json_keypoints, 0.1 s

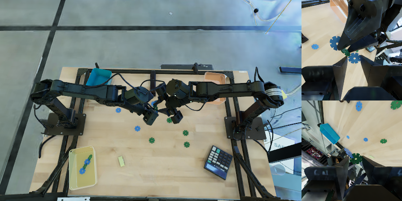R 28 -8 225, 0 71 -71, -71 -50 -50, 32. L -3 7 224, -2 -70 -71, -71 -49 50, 31. Camera -305 16 1027, 42 1 -91, 2 -100 0
{"right": {"points": [27.3, -93.2, 309.3, 46.0, 4.5, 237.5, 9.5, -21.0, 211.6]}, "left": {"points": [-0.4, 91.1, 309.2, -21.1, -5.9, 237.0, 15.5, 19.1, 211.1]}}

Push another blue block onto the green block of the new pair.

{"right": {"points": [30.7, -93.5, 309.2, 48.0, 3.0, 236.2, 15.2, -20.0, 212.8]}, "left": {"points": [1.8, 90.8, 308.9, -16.6, -4.9, 235.2, 16.3, 17.6, 212.2]}}
